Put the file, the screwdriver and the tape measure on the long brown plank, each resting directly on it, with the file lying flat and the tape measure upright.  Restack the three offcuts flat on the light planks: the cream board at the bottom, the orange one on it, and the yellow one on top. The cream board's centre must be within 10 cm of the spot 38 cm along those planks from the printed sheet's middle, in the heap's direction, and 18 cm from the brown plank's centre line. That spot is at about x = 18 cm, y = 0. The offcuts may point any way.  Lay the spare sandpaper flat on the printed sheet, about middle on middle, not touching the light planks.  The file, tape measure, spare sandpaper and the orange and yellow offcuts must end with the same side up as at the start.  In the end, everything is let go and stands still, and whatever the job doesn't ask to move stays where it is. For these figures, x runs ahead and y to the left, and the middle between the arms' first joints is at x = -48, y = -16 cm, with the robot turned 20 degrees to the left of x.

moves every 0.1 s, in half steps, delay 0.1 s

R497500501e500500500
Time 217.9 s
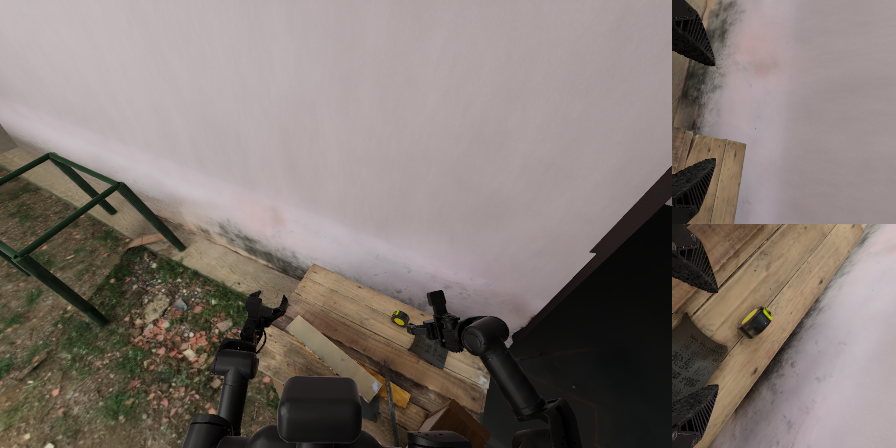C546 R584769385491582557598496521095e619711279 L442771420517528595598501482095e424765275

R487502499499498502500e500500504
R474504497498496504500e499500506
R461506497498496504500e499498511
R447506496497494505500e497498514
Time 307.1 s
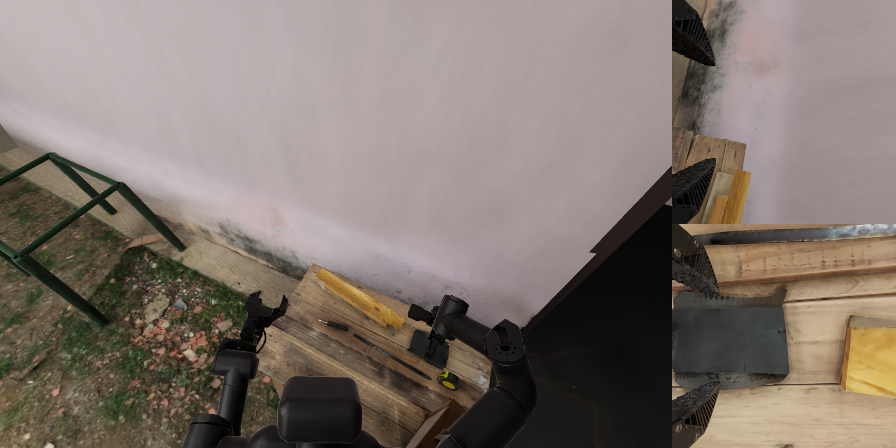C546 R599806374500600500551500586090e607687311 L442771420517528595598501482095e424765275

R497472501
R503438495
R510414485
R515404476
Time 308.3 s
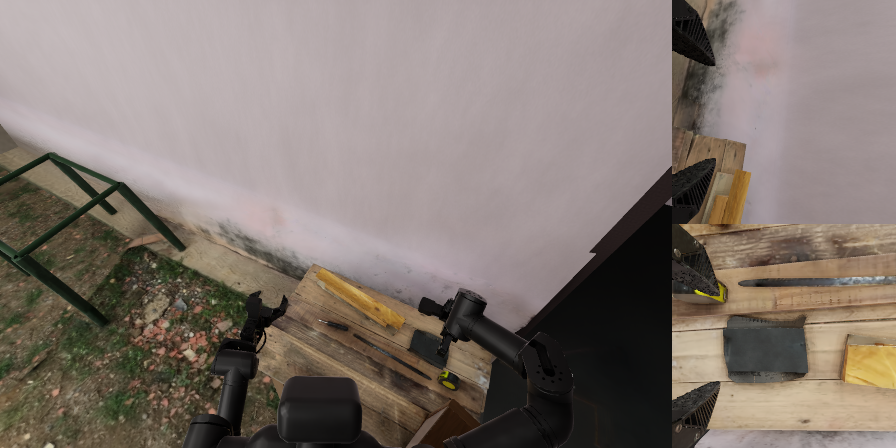C546 R602781367500600501550499586090e615675297 L442771420517528595598501482095e424765275

hold
hold
hold
hold
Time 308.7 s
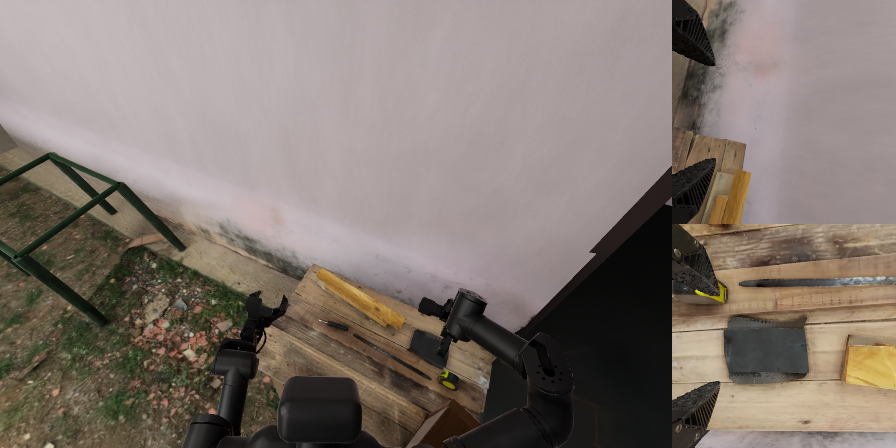C546 R602781366500600500550500586090e615675297 L442771420517528595598501482095e424765275

hold
hold
hold
hold
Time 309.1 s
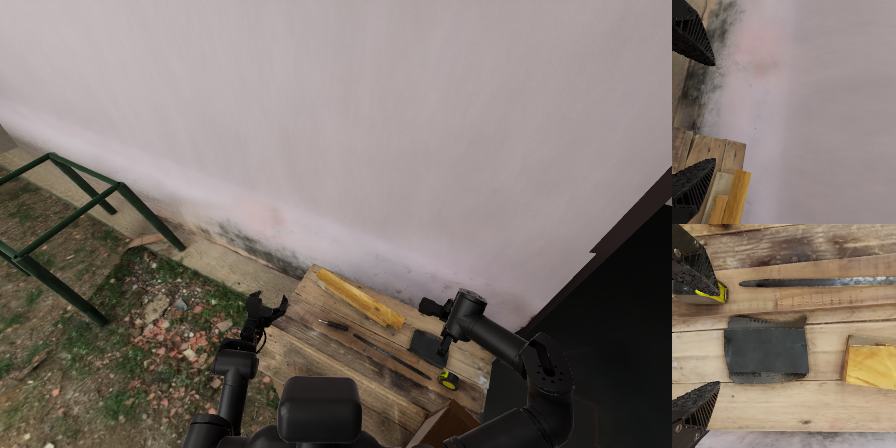C546 R602781366500600500550500586090e615675297 L442771420517528595598501482095e424765275

hold
hold
hold
hold
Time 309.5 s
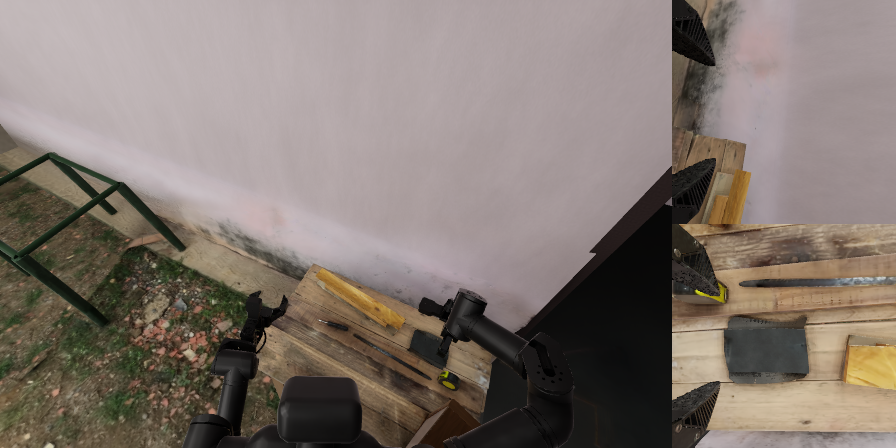C546 R602781366500600500550500586090e615675297 L442771420517528595598501482095e424765275

done
